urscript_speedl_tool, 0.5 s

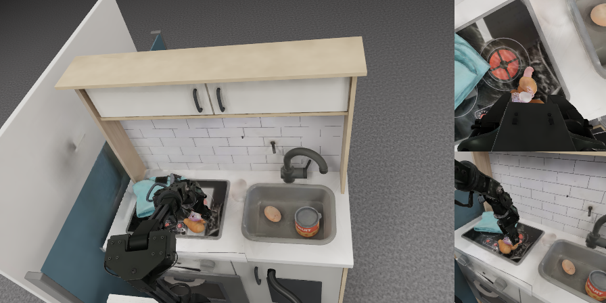R -218 783 502, 3 97 23, 83 10 -54, 43. Camera 855, -13 74 66, 98 18 0

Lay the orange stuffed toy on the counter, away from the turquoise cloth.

speedl(in_tool([-0.006, -0.002, 0.004, 0.00, 0.00, 0.03]), a=5)
rq_move(39)
